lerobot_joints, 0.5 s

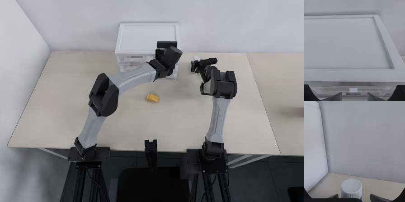R joints -7 140 68 75 -20 2, 592 -304 36, 97 23 5, 23 -97 -1, 62. L joints -49 128 110 -17 -44 -24, 460 -84 183, 91 0 -42, -1 -100 -2, 48. Camera -166 -37 876, 48 3 -87, 1 -100 -2
{"right_j1.pos": -6.9, "right_j2.pos": 139.7, "right_j3.pos": 67.6, "right_j4.pos": 75.2, "right_j5.pos": -20.0, "right_j6.pos": 1.6, "right_grip.pos": 83, "left_j1.pos": -49.5, "left_j2.pos": 128.3, "left_j3.pos": 110.4, "left_j4.pos": -16.9, "left_j5.pos": -43.7, "left_j6.pos": -24.5, "left_grip.pos": 65}

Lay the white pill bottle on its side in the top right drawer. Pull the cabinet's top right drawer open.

{"right_j1.pos": -6.2, "right_j2.pos": 140.1, "right_j3.pos": 68.9, "right_j4.pos": 73.9, "right_j5.pos": -18.8, "right_j6.pos": 1.3, "right_grip.pos": 83, "left_j1.pos": -48.9, "left_j2.pos": 128.5, "left_j3.pos": 110.5, "left_j4.pos": -16.7, "left_j5.pos": -42.1, "left_j6.pos": -23.4, "left_grip.pos": 65}
